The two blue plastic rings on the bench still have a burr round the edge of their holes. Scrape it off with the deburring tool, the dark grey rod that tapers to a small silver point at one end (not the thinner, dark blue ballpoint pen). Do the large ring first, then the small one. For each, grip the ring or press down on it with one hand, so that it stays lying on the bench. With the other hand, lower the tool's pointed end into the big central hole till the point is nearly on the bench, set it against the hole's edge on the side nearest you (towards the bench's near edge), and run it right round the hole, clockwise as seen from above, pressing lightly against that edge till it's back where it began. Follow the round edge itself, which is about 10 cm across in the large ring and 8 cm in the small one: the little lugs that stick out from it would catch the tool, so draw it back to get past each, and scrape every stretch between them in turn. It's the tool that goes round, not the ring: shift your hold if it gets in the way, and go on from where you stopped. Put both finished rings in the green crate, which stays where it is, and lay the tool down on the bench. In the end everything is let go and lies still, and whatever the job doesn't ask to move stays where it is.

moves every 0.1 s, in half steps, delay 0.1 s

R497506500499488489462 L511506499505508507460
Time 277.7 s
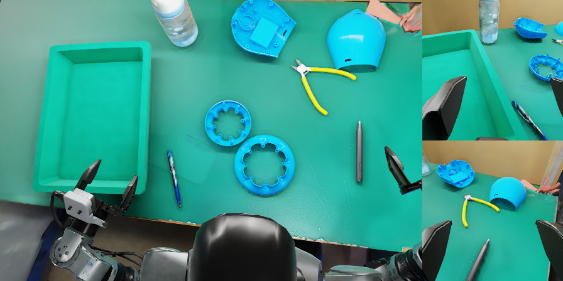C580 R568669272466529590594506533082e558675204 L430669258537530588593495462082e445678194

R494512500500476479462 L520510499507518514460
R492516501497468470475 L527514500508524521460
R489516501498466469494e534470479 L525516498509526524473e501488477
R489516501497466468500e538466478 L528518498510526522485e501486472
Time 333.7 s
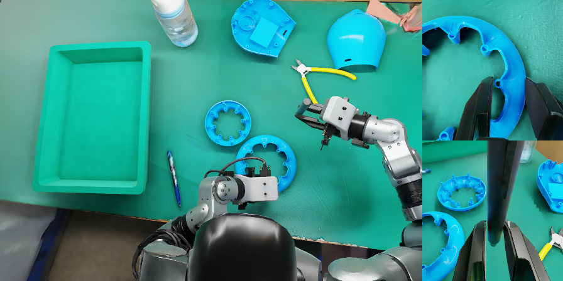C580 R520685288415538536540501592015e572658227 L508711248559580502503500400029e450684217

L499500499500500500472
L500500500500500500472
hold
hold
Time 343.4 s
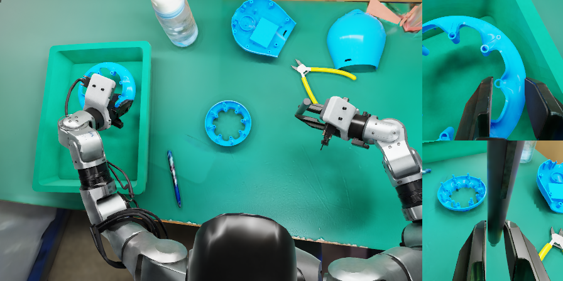C580 R520685288415538536540501592015e572658227 L423694302527579554591497459028e428663235

L481512507502494504490
L479514508502494504490
L479512508502494504490
L481510507502494504490
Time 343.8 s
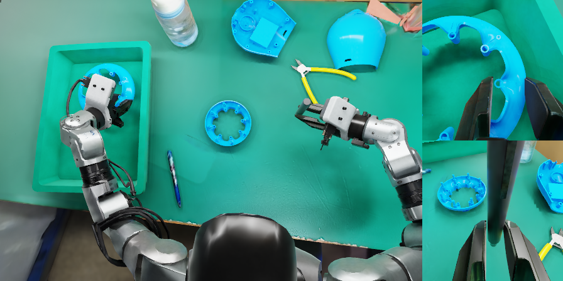C580 R520685288415538536540501592015e572658227 L422697302525580554592497461028e429663236

L483510507502496504490
L483506507502496504490
L483504507
L485504505500496503490
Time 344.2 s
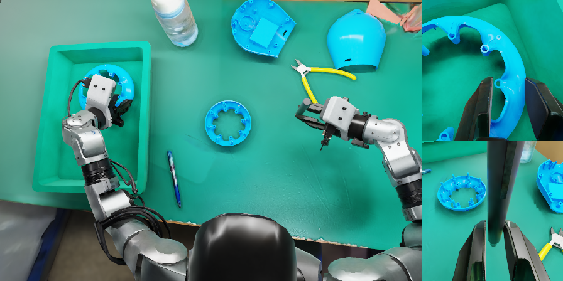C580 R520685288415538536540501592015e572658227 L421700303524580555593498463028e430664237

L485504505
L488502505
L489502504
L489502504
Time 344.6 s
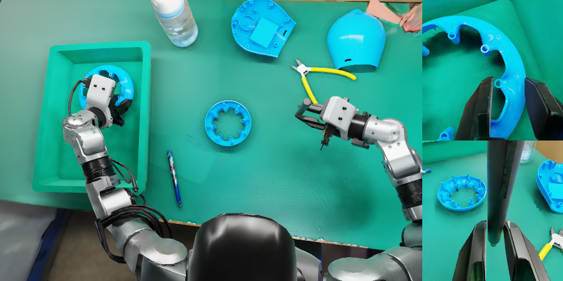C580 R520685288415538536540501592015e572658227 L420702304524580554593497464028e430664237

L489502504502496504490
L489502504
L490502502
L487504502
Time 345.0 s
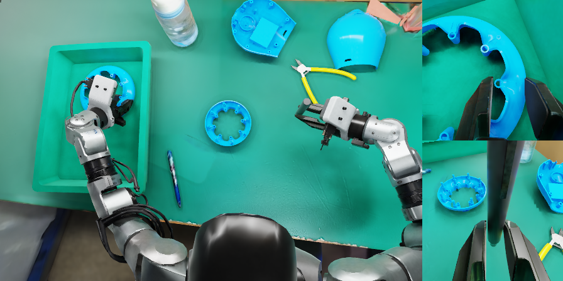C580 R520685288415538536540501592015e572658227 L420704304523581554593497464028e431664238

L489504501
L487504502
L489498504
L490498502
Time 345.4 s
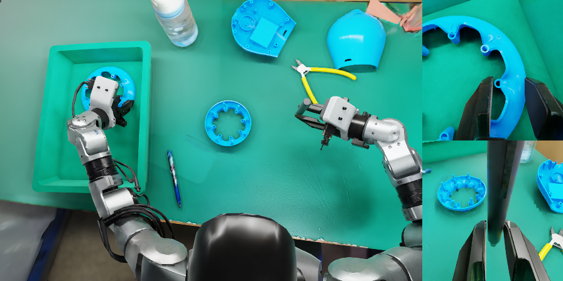C580 R520685288415538536540501592015e572658227 L420706304523581555593498464028e431665238

L490496502
L492496501
L492494501
L492494501
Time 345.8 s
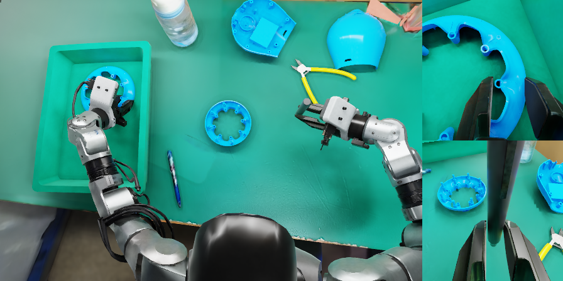C580 R520685288415538536540501592015e572658227 L419706304523580555593498464028e431665238

L492494501
L493494502
L494496500
L496496502
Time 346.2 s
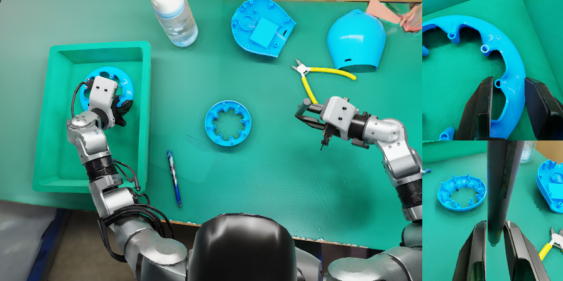C580 R520685288415538536540501592015e572658227 L419706304522581555594499465028e431665238

L497496500
hold
hold
hold
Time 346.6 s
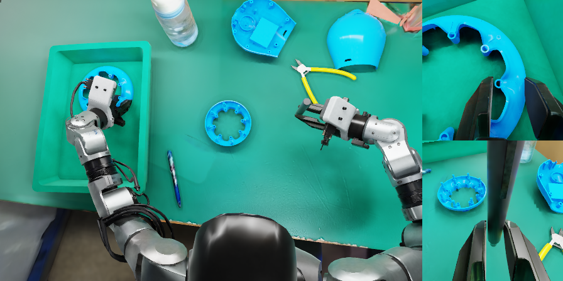C580 R520685288415538536540501592015e572658227 L418705304521580555594499465028e431665238

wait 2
R492500501500502500490 L500506500
R483500501 L500512500
R476500500499504499490 L500512500500500500514
R473502500 L503508500500500500514
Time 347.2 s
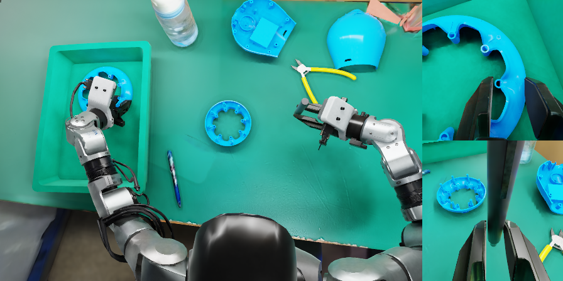C580 R519685288416539537541501591015e572658227 L418706304521581555594499465029e431665238

R476498500500504500490 L504492501500502500513
R482498500 L506480500
R484498500 L504472498500504500500
R487500499 L503468497
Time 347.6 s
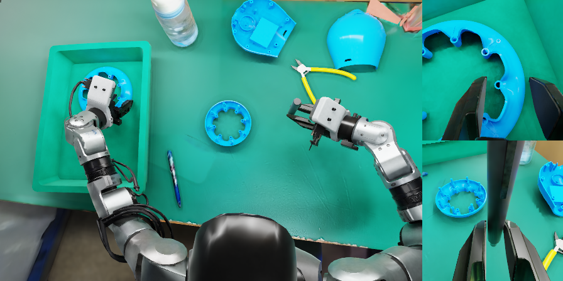C580 R516685288417539539543501590015e571658228 L418704304521580556594500465041e431664238

R487500499 L503470497500504500500
R489498501 L504478498
R489498501501502501490 L505480497501506501495
R489498501 L505476497503510503495
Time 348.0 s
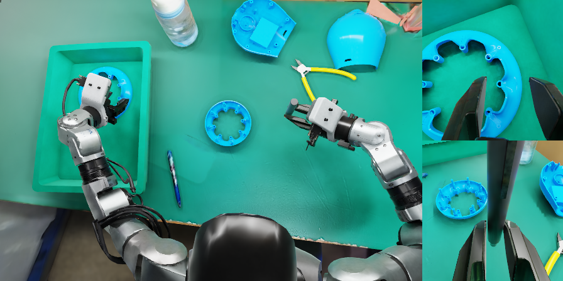C580 R515685288417539540544501590015e571659228 L417699304521580556593502463041e429663237

R487498499 L504468496504512504500
R489500498 L504468496504512504500
R489500498 L505468494503514503500
R487500499 L507468495504514501500
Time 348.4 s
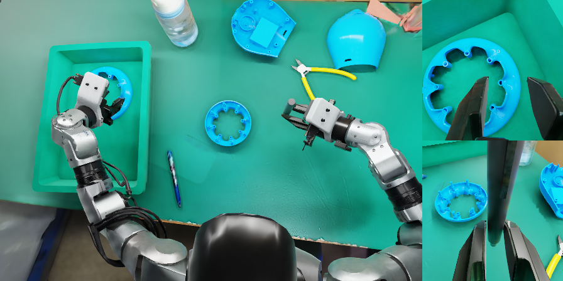C580 R513685288417539541544501590015e571659228 L417693303521580556590506457037e428661236

R490500499 L505478497504510501500
R487498499500502500490 L512480495506514502487
R486498501 L515476492509518505487
R482498500 L516468490510522506491
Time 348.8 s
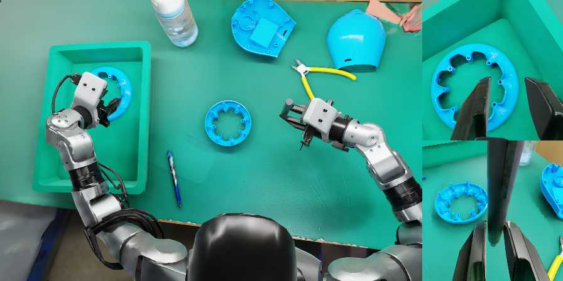C580 R512685288418539541545501589015e571660228 L418689302523579557587510451029e426660234

R484498500 L517474493509518505500
R482498500500502500490 L522482493510522506500
R480498501 L529490488510526506500
R479498500 L529492488512526508500
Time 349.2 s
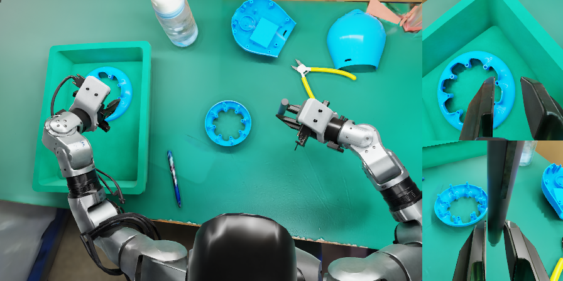C580 R510685289419539542547501588015e570660228 L420686300525578557579517442024e425660231

R479498500500502500490 L532490488513526509500
R479498500 L533490489513528509500
R479496500 L533490489513526506500
R479498500501502501490 L533492489513526506500
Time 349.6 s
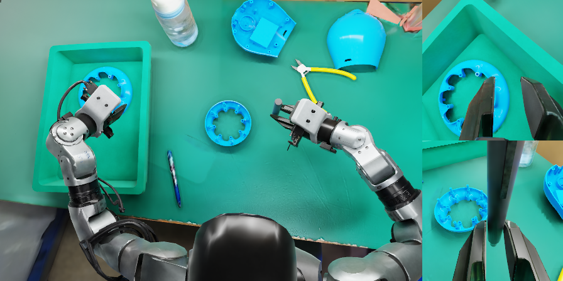C580 R507686289419540544548501588015e569661229 L425685297529576558568526431024e424661226

R477498499 L535494485512528508500
R477498499 L532494485512526508500
R480500498500502500490 L532492485512526508500
R479498500 L532492485512526508500
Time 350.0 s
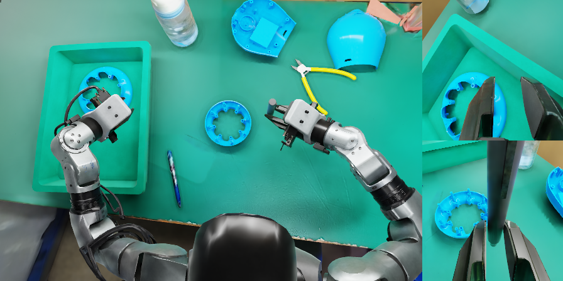C580 R505686289420539545550501587015e568662230 L430684295533575558554535424024e423662223

R480498498 L530494487512526508500
R479498500500502500490 L530494487512526508500
R477498499 L532494485513528509500
R477498499 L529496485512526508500
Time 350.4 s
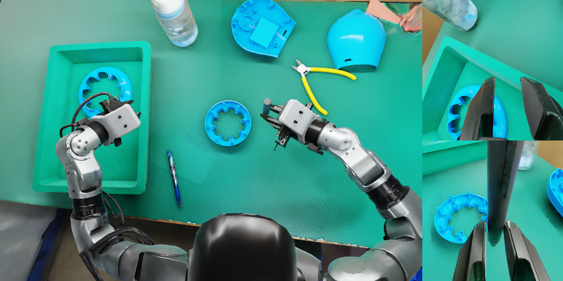C580 R502686289421539547551501586015e567663231 L436683292537573557539543419024e423663220

R479498497500500500490 L527496484510526509500
R477498499500502500490 L527496484510526509500e495494485
R477498499 L526496483510524509500
R477498499 L527496484512524511500
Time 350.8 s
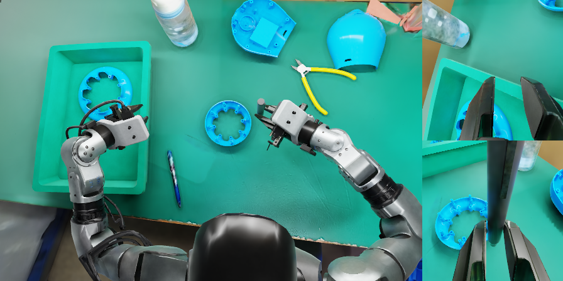C580 R499686289422540548553501585015e565664232 L440682290541572555523551417024e423663218

R477498499501502501490 L533496484512526508500
R479496497e485514502 L529496485512526508500
R479496497 L526496486510526509500
R482498500501502499490 L526498483511526512500
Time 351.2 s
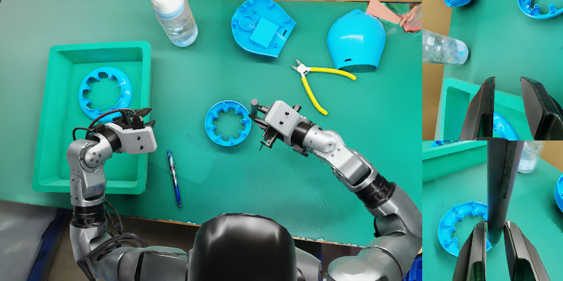C580 R496686289422539549554502584015e563665233 L446681287545571554506558419024e422662217

R483500501 L524500481509524511500
R479498500 L526504480509524511500
R477498499503502500490 L526504483509526511500
R480498498 L526506483509524511500
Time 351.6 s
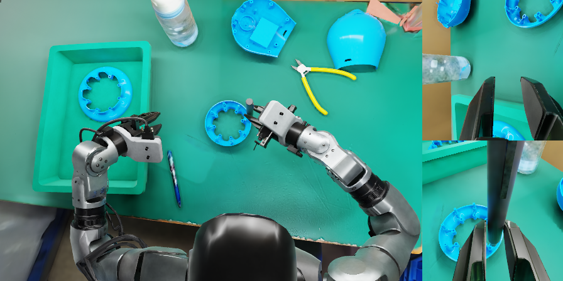C580 R494686289423539550555502583015e561667233 L450680284548571552490563423024e422662216

R480498498 L525512484509524511500
R480498498501500499490 L525516484509524511500
R477498499 L526522483508524509500
R483498498 L519518487504516504500
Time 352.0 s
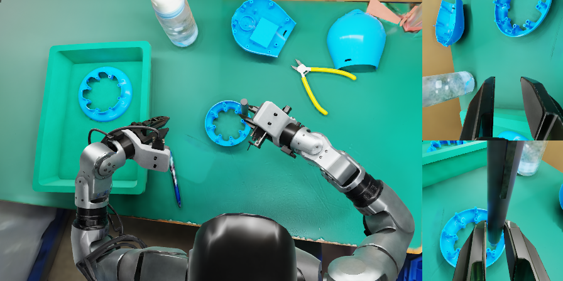C580 R491686289424539552557502582015e559668234 L455682282550572549474566430024e422662215

R483498498501500499490 L518520486504516504500
R484498500 L518524486504516504500
R481496497 L520530486505518507500
R481496497503500500490 L518530486505516507500
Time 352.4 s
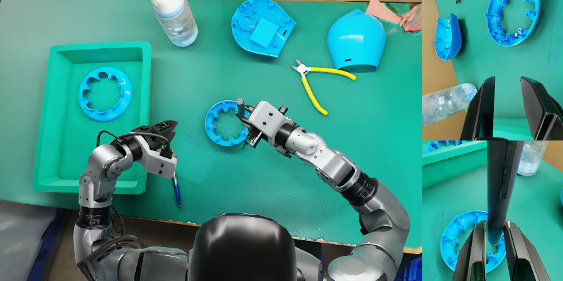C580 R489686290425540552558502582015e558668235 L458684279552572546463568436024e423663215

R481496497 L516530488505516507500
R481496497 L516528488504514504500
R483496498 L515528489503512503500
R484496497503500500490 L514526491503512503500
